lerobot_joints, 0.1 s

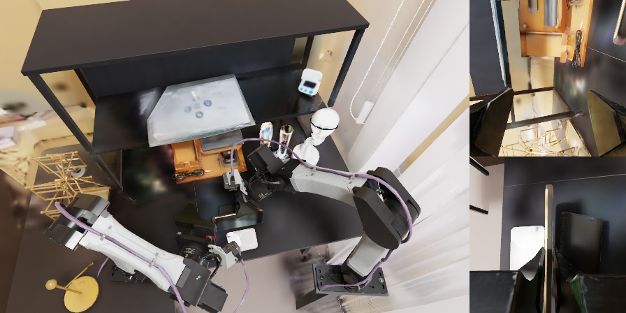R joints 47 98 60 -22 -50 -36, 163 33 93, -34 75 -57, 94 24 -24, 8. L joints -111 79 47 -86 -72 -37, 103 148 188, 94 -21 -28, -30 -8 -95, 86. Camera -163 26 874, 57 3 -82, 4 -100 0
{"right_j1.pos": 46.9, "right_j2.pos": 98.3, "right_j3.pos": 60.3, "right_j4.pos": -22.4, "right_j5.pos": -49.6, "right_j6.pos": -36.5, "right_grip.pos": 9, "left_j1.pos": -111.1, "left_j2.pos": 78.6, "left_j3.pos": 46.9, "left_j4.pos": -85.6, "left_j5.pos": -71.7, "left_j6.pos": -36.7, "left_grip.pos": 99}

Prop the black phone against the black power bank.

{"right_j1.pos": 46.5, "right_j2.pos": 100.4, "right_j3.pos": 60.4, "right_j4.pos": -22.0, "right_j5.pos": -50.3, "right_j6.pos": -37.3, "right_grip.pos": 0, "left_j1.pos": -111.1, "left_j2.pos": 78.6, "left_j3.pos": 46.9, "left_j4.pos": -85.6, "left_j5.pos": -71.7, "left_j6.pos": -36.8, "left_grip.pos": 100}
